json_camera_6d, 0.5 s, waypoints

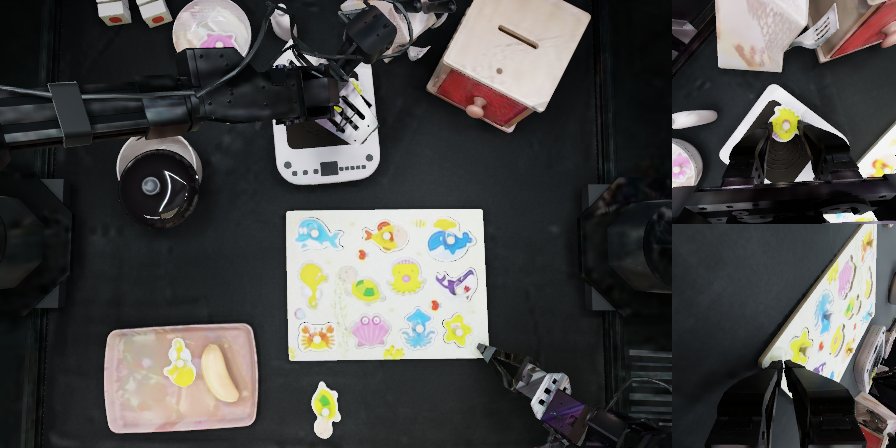R 217 184 647, -64 -35 69, -55 -41 -72, 0. L 13 -185 639, 32 -28 91, 71 71 -3, 34. Camera 677, 2 -7 -100
{"right": {"position": [0.217, 0.184, 0.647], "rotation": [-0.534, 0.843, -0.073, -0.552, -0.413, -0.724], "gripper": 0.000}, "left": {"position": [0.013, -0.185, 0.639], "rotation": [0.634, -0.650, -0.419, 0.707, 0.707, -0.029], "gripper": 0.034}}

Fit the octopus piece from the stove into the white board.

{"right": {"position": [0.222, 0.181, 0.655], "rotation": [-0.540, 0.840, -0.057, -0.575, -0.417, -0.704], "gripper": 0.000}, "left": {"position": [0.014, -0.186, 0.639], "rotation": [0.636, -0.647, -0.422, 0.703, 0.710, -0.028], "gripper": 0.000}}
